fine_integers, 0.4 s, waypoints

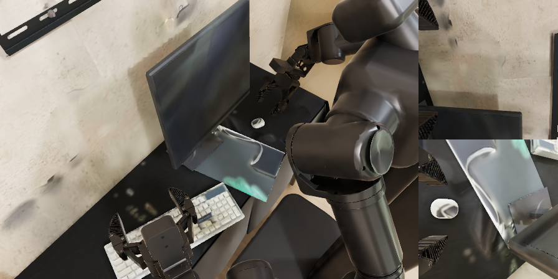R 350 -209 84, 23 54 -81, 92 -39 0, 72. L 265 441 452, 89 -36 -27, -38 -93 0, 105. Camera -27 570 1062, 38 -44 -82, -77 -63 -2
35001,-20905,8387,-22551,-14894,-7377,7194,26462,44128,45166,22925,-4522,17329,10520

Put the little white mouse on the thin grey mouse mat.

35532,-18894,2796,-22970,-14373,-7404,5870,26462,44128,45166,22926,-4522,17329,10520
